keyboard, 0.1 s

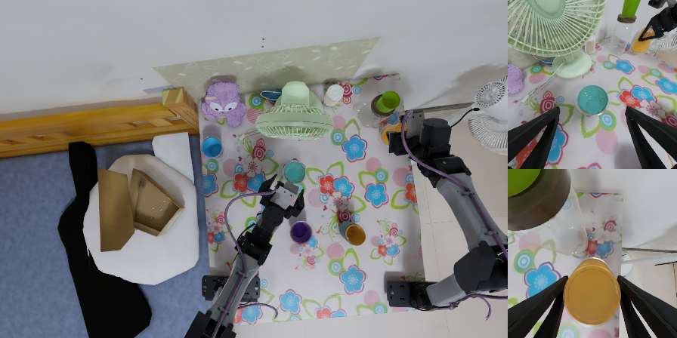R 404 967 188, -11 83 55, 98 1 18, 63. L 41 921 17, 42 52 75, 87 -1 -49, 89. Camera 1057, -7 99 7, 100 7 0

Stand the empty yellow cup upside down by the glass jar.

R> x2
